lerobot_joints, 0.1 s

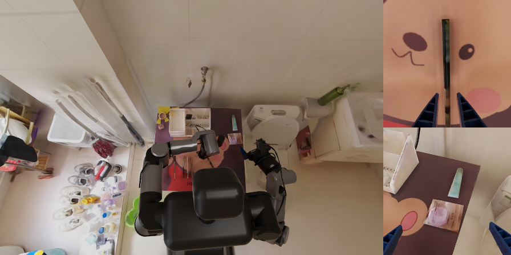R joints 17 -22 -32 -143 122 -72 72, 343 -301 166, 78 25 -57, 29 -96 -2, 101. L joints -84 17 -76 -80 76 81 -16, 321 -67 43, 0 0 -100, 41 -91 0, 21. Camera 36 49 1273, 37 -2 -93, -7 -100 -1
{"right_j1.pos": 17.1, "right_j2.pos": -21.9, "right_j3.pos": -31.9, "right_j4.pos": -143.0, "right_j5.pos": 122.3, "right_j6.pos": -71.7, "right_j7.pos": 71.5, "right_grip.pos": 100, "left_j1.pos": -84.0, "left_j2.pos": 16.5, "left_j3.pos": -75.7, "left_j4.pos": -80.5, "left_j5.pos": 76.4, "left_j6.pos": 81.4, "left_j7.pos": -15.8, "left_grip.pos": 20}

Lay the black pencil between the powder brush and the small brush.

{"right_j1.pos": 17.1, "right_j2.pos": -21.9, "right_j3.pos": -31.9, "right_j4.pos": -143.0, "right_j5.pos": 122.3, "right_j6.pos": -71.7, "right_j7.pos": 71.5, "right_grip.pos": 100, "left_j1.pos": -82.9, "left_j2.pos": 15.7, "left_j3.pos": -76.9, "left_j4.pos": -79.2, "left_j5.pos": 75.4, "left_j6.pos": 80.1, "left_j7.pos": -15.3, "left_grip.pos": 20}
